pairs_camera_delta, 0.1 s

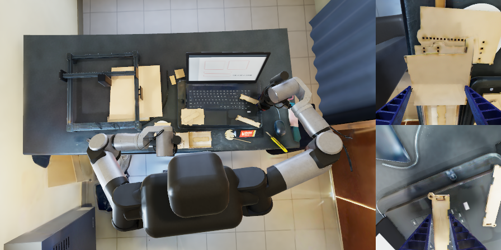R 371 -121 1159, 0 8 100, -36 93 -8, 28. L -79 87 1150, 0 9 100, -3 -100 9, 82. Camera 1234, 0 -9 -100

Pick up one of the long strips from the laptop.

R: rotation rx=+0.1 ry=+0.0 rz=+0.0 grip=-28 | L: position x=+4 y=+2 z=+17 rotation rx=-0.2 ry=-0.2 rz=+0.0 grip=-41
